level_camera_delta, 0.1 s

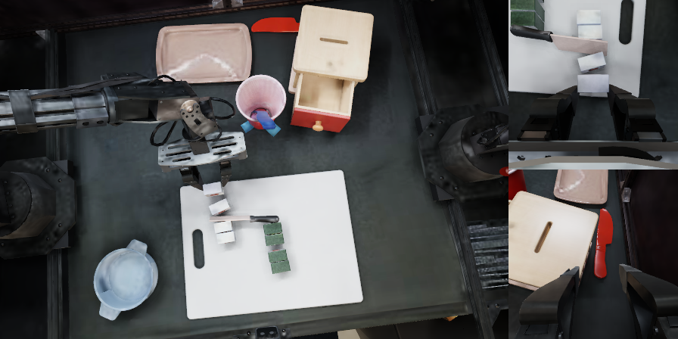R 219 535 464, -79 62 -3, -14 -13 98, 42. L -92 635 96, 7 91 -41, -99 1 -17, 35. Camera 714, -1 98 19, 100 1 0

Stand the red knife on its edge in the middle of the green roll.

R502530526496500508501 L503500500500500500465
